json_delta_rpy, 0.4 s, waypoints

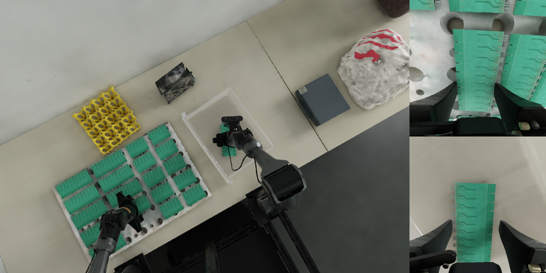R 281 -292 23, 17 4 -98, -42 -90 -11, 76. L 217 176 53, 5 -8 -100, 100 5 5, 59. Camera 194 -121 1111, 13 -8 -99, -48 -88 0

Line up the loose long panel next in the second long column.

{"right": {"position": {"x": -0.1, "y": 0.1, "z": -0.1}, "rotation": {"roll": -0.5, "pitch": 0.5, "yaw": -0.1}, "grip": 0.51}, "left": {"position": {"x": 0.3, "y": -0.1, "z": 0.1}, "rotation": {"roll": -0.4, "pitch": -0.1, "yaw": -0.5}, "grip": 0.75}}
